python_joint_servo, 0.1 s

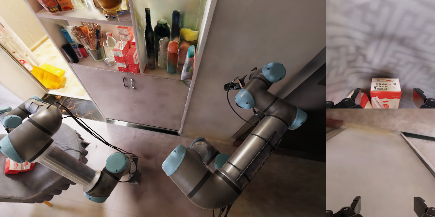R joints 45 -126 110 -95 -69 -40, 377 -362 432, 50 1 -87, 1 100 2, 87. L joints 151 -49 73 -95 -66 -140, 101 994 73, -51 -6 -86, 27 -96 -9, 86. Camera -191 44 1056, 56 1 -83, 2 -100 1
right.servo_j([0.785, -2.204, 1.914, -1.656, -1.209, -0.701])
right.gripper.move(0.087)
left.servo_j([2.637, -0.861, 1.272, -1.650, -1.144, -2.444])
left.gripper.move(0.086)

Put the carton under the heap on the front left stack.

left.servo_j([2.663, -0.845, 1.343, -1.754, -1.145, -2.413])
